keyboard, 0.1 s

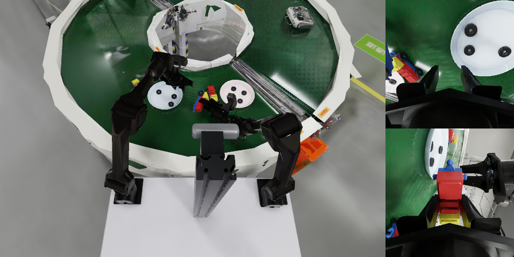R 53 830 572, -70 20 68, -28 -96 0, 31. L -51 830 652, 19 96 21, -93 11 34, 37. Camera 936, 1 88 47, 100 -1 0

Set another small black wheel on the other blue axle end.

R> x16 L> a5 f9 w3 j1 x1
